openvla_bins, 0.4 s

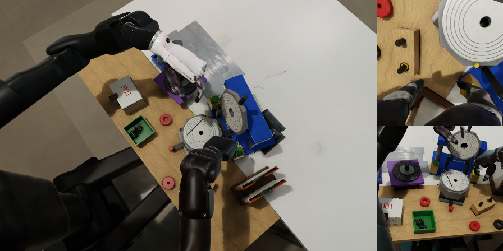R 81 92 792, -3 36 93, 44 -83 34, 41, tips -19 78 183, -19 136 191, -27 87 128, -44 92 126, -64 97 121. L 5 -65 657, 8 88 48, 93 11 -35, 24, tips -2 104 163, -4 152 168, 13 111 115, 30 104 112, 46 110 111. Camera 917, -1 -27 -96

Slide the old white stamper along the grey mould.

137 117 144 105 156 112 124 128 127 128 128 128 128 128 128 128 128 128 128 128 128 128 128 128 128 128 128 128 81 128 128 128 128 128 128 128 128 128 128 128 128 128 128 128
